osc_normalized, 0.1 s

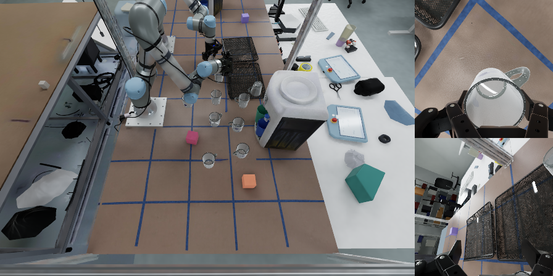R 578 -122 207, 58 70 -42, 4 -54 -84, 87. L 439 93 53, 0 0 -100, -76 -65 0, 73. Camera 432 -1123 1004, -2 48 -88, 100 0 -2

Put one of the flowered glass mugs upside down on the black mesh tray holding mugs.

[-0.028, 0.012, 0.018, 0.036, -0.035, 0.000, -1.00, -0.002, 0.005, 0.029, 0.004, -0.002, 0.000, 0.23]
